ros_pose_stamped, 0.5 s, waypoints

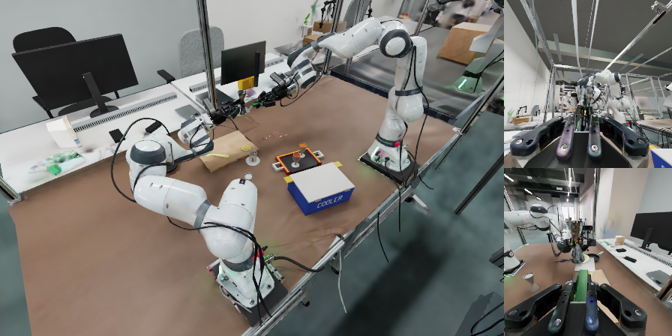R 537 -24 287, 25 91 -32, 97 -26 1, 20. L 539 77 338, -24 -89 38, -97 26 -1, 21. Camera -352 753 964, 55 -46 -70, -64 -77 0
right_pose: {position: {x: 0.5371, y: -0.0243, z: 0.2875}, orientation: {x: -0.643, y: -0.495, z: -0.465, w: 0.353}}
right_gripper: {position: 0.0203}
left_pose: {position: {x: 0.5393, y: 0.0767, z: 0.3383}, orientation: {x: 0.337, y: -0.444, z: 0.507, w: 0.657}}
left_gripper: {position: 0.0207}

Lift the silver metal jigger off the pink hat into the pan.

right_pose: {position: {x: 0.5331, y: -0.0298, z: 0.2909}, orientation: {x: -0.647, y: -0.505, z: -0.453, w: 0.347}}
right_gripper: {position: 0.0000}
left_pose: {position: {x: 0.5452, y: 0.0787, z: 0.3718}, orientation: {x: 0.340, y: -0.444, z: 0.506, w: 0.656}}
left_gripper: {position: 0.0000}
